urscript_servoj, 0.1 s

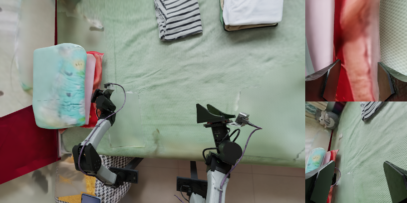R joints -18 92 50 34 -29 53, 466 -263 227, 97 21 -12, 2 -55 -83, 87. L joints 5 132 78 31 -43 59, 534 411 77, 62 73 -29, 2 -38 -93, 62. Camera 461 -193 855, 4 26 -97, 1 -97 -26
servoj([-0.3066, 1.5985, 0.8707, 0.5954, -0.5100, 0.9303]) # right
rq_move(1) # right
servoj([0.0787, 2.3126, 1.3659, 0.5460, -0.7438, 1.0317]) # left
rq_move(74) # left

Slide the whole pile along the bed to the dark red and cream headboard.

servoj([0.1238, 2.2960, 1.3943, 0.5932, -0.7834, 1.0417]) # left
rq_move(92) # left
